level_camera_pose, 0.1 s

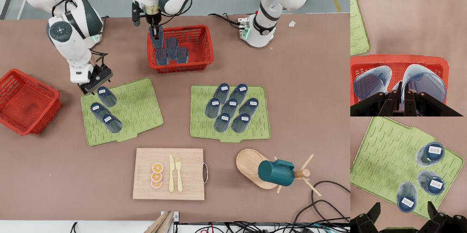R -369 849 470, 0 100 -2, -71 -1 -71, 90. L -125 877 783, 0 100 -2, -8 2 100, 8. Camera 1040, -3 93 35, 100 3 0
R408712368500600498429499429090 L469719446500600498492502600008

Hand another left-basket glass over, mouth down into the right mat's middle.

R411707370510599504429510430090 L472704447500600500494500600000
